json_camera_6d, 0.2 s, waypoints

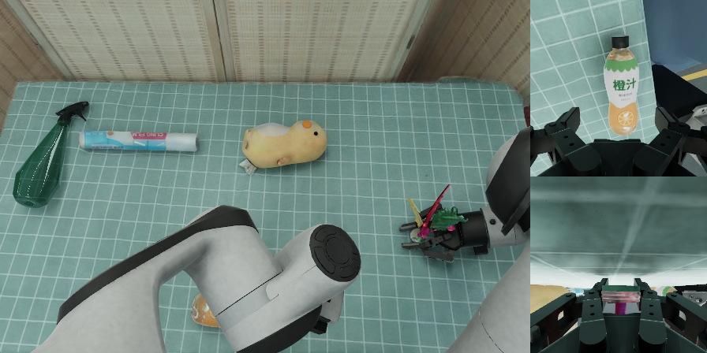R 334 140 870, -90 19 39, 3 92 -38, 31. L -14 237 698, -29 46 84, -28 80 -54, 85. Camera 880, -1 -38 -92
{"right": {"position": [0.334, 0.140, 0.870], "rotation": [0.433, 0.334, 0.837, 0.029, 0.923, -0.384], "gripper": 0.031}, "left": {"position": [-0.014, 0.237, 0.698], "rotation": [0.917, 0.386, 0.103, -0.276, 0.798, -0.536], "gripper": 0.085}}

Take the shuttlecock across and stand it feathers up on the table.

{"right": {"position": [0.334, 0.140, 0.871], "rotation": [0.435, 0.335, 0.836, 0.028, 0.923, -0.384], "gripper": 0.031}, "left": {"position": [-0.015, 0.243, 0.699], "rotation": [0.927, 0.358, 0.109, -0.243, 0.798, -0.551], "gripper": 0.085}}
